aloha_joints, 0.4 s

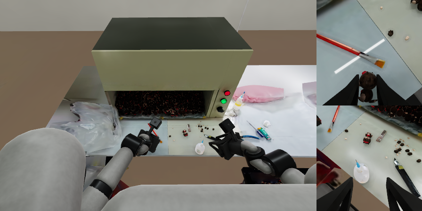R joints 35 50 7 -136 20 32 -23, 421 -184 123, 60 48 -64, 60 -80 -3, 44. L joints 12 24 -23 -109 -1 45 -14, 480 79 41, 52 -34 -79, -57 -82 -1, 23. Torso joints 720. Base. Camera 66 57 717, 69 0 -72, 0 -100 -1
[0.206, 0.422, -0.397, -1.897, -0.015, 0.779, -0.236, 0.25, 0.615, 0.878, 0.130, -2.371, 0.345, 0.552, -0.410, 0.49, 0.720, 0.000, 0.000, 0.000]

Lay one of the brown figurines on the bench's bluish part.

[0.206, 0.416, -0.407, -1.883, -0.015, 0.778, -0.225, 0.19, 0.615, 0.887, 0.111, -2.322, 0.316, 0.455, -0.453, 0.48, 0.720, 0.000, 0.000, 0.000]
